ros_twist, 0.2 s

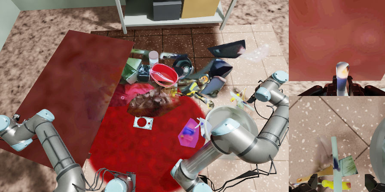R 618 -685 144, 0 -1 -100, -71 70 0, 88. L 338 880 378, 15 55 -82, -96 26 0, 20. Camera 146 -2 1266, 40 9 -91, 3 -100 -8

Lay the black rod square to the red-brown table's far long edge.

right_twist: {linear: {x: 0.001, y: -0.004, z: -0.003}, angular: {x: 0.00, y: 0.00, z: 0.00}}
right_gripper: {position: 0.088}
left_twist: {linear: {x: -0.001, y: 0.006, z: 0.000}, angular: {x: 0.00, y: 0.00, z: 0.00}}
left_gripper: {position: 0.000}
